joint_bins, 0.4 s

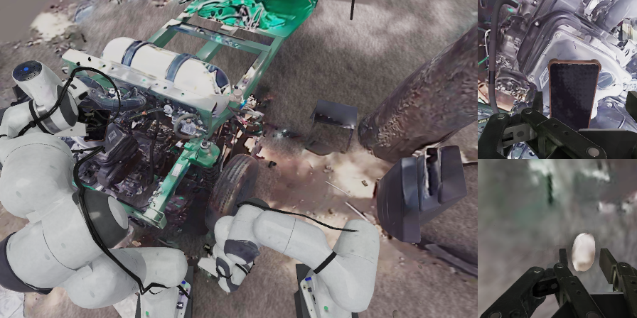R joints 66 87 3 -103 12 210 83, 216 157 22, 19 28 -94, 46 82 34, 40. L joints 0 -17 27 -125 6 126 21, 479 560 741, 27 7 -96, -6 100 6, 88. Camera -187 36 1528, 55 -2 -84, -3 -100 1

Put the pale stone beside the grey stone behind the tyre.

128 128 128 128 128 128 128 117 128 128 128 128 128 128 128 254
